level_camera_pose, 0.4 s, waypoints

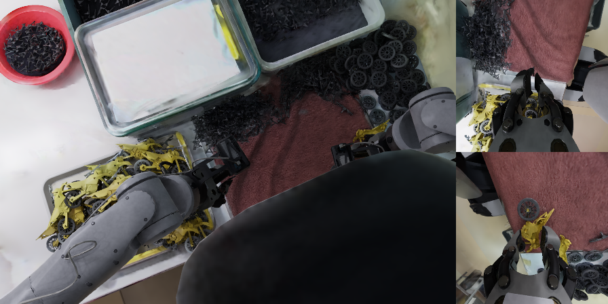R 297 898 105, -28 94 -21, -17 17 97, 38. L -5 848 67, 50 83 25, 53 -7 -84, 1. Camera 944, 0 99 15, 100 0 0
R574724276472594479483517597038 L499712267550583525553493416001

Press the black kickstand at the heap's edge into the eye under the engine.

R549724271465593493527517595032 L499712267550583525553493416000
